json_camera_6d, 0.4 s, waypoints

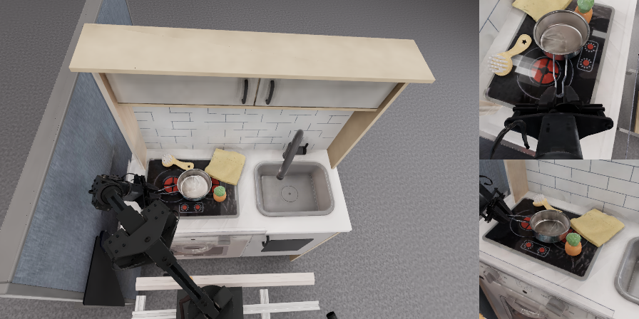R -235 94 748, 48 22 85, 35 84 -42, 14. Camera 764, 9 -48 -87
{"arm": {"position": [-0.235, 0.094, 0.748], "rotation": [0.805, -0.498, -0.322, 0.351, 0.838, -0.418], "gripper": 0.014}}

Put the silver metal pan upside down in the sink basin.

{"arm": {"position": [-0.233, 0.057, 0.688], "rotation": [0.931, -0.365, 0.010, 0.337, 0.848, -0.410], "gripper": 0.000}}
